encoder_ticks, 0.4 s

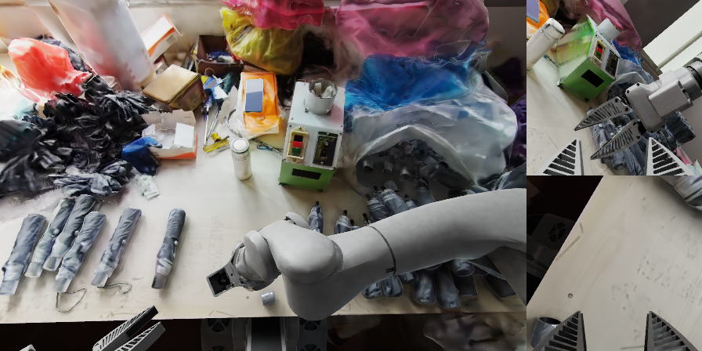R joints 17 -29 -93 -135 34 -72 44, 323 64 134, 2 22 -98, 88 47 12, 57. L joints 157 24 -57 -138 -79 30 -56, 219 223 260, 62 -76 -21, -40 -53 75, 59. Camera 242 16 798, 48 -2 -88, -2 -100 1
2237,1721,992,516,2439,1224,2551,57,3834,2326,1400,475,1150,2395,1416,59

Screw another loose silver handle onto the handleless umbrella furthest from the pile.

2288,1706,1007,512,2867,1145,2221,58,3820,2317,1398,473,1155,2410,1413,60
